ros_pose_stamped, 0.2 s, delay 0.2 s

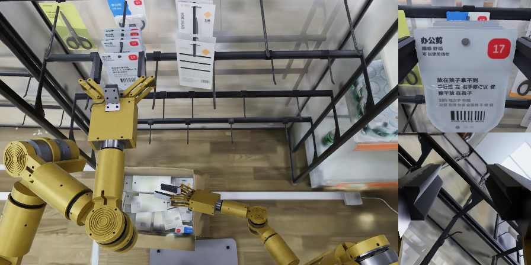R 327 99 596, 31 93 -20, -61 36 71, 43. L 503 110 1248, 99 0 -17, 0 -100 1, 83. Camera 68 -50 1909, 35 -1 -94, -5 -100 -1
right_pose: {position: {x: 0.3268, y: 0.0992, z: 0.5961}, orientation: {x: -0.170, y: 0.755, z: 0.541, w: 0.328}}
right_gripper: {position: 0.0433}
left_pose: {position: {x: 0.5034, y: 0.1099, z: 1.2478}, orientation: {x: 0.765, y: 0.003, z: 0.643, w: 0.004}}
left_gripper: {position: 0.0830}

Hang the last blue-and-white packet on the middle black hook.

right_pose: {position: {x: 0.3269, y: 0.0991, z: 0.5960}, orientation: {x: -0.171, y: 0.755, z: 0.541, w: 0.328}}
right_gripper: {position: 0.0447}
left_pose: {position: {x: 0.5081, y: 0.1122, z: 1.2481}, orientation: {x: 0.764, y: 0.000, z: 0.646, w: 0.001}}
left_gripper: {position: 0.0707}
